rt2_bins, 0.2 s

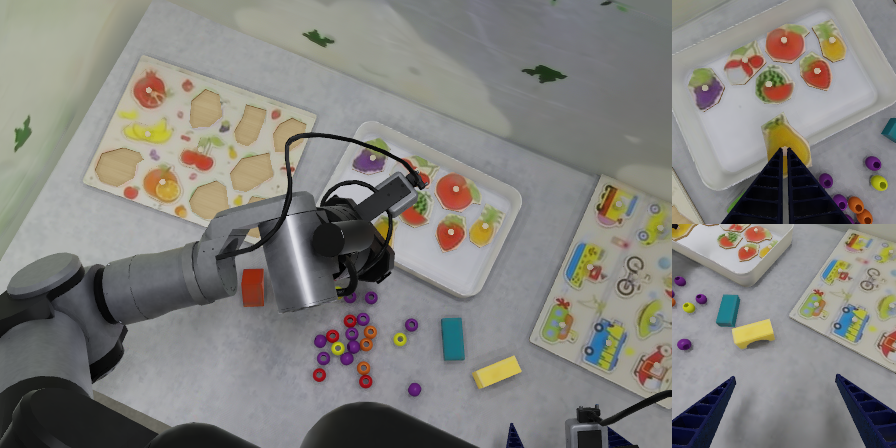R 255 -217 82, 61 36 -71, 51 -86 0, 103. L 394 92 76, 44 -24 -87, -48 -88 0, 6. Camera 124 33 1119, 24 11 -96, 41 -91 0

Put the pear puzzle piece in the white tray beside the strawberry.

0 128 128 128 128 128 128 0 136 82 127 127 128 116 255
